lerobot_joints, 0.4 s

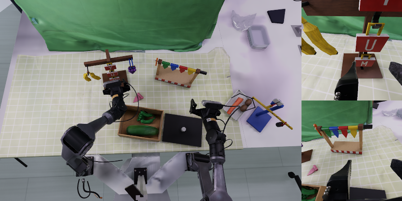R joints -14 49 -28 25 14 -24, 276 -312 199, 84 0 -54, -8 -99 -13, 90. L joints -42 105 -56 -80 -44 50, 431 127 111, 87 13 -48, 16 -99 1, 73. Camera 22 1 1045, 30 -7 -95, -4 -100 6
{"right_j1.pos": -13.7, "right_j2.pos": 49.1, "right_j3.pos": -28.4, "right_j4.pos": 24.9, "right_j5.pos": 14.3, "right_j6.pos": -23.9, "right_grip.pos": 91, "left_j1.pos": -42.4, "left_j2.pos": 105.4, "left_j3.pos": -55.7, "left_j4.pos": -80.4, "left_j5.pos": -44.3, "left_j6.pos": 49.6, "left_grip.pos": 74}

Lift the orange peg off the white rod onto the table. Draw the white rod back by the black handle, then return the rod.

{"right_j1.pos": -10.8, "right_j2.pos": 53.9, "right_j3.pos": -29.9, "right_j4.pos": 30.3, "right_j5.pos": 6.5, "right_j6.pos": -13.2, "right_grip.pos": 82, "left_j1.pos": -48.6, "left_j2.pos": 104.7, "left_j3.pos": -61.3, "left_j4.pos": -82.0, "left_j5.pos": -46.4, "left_j6.pos": 54.7, "left_grip.pos": 75}
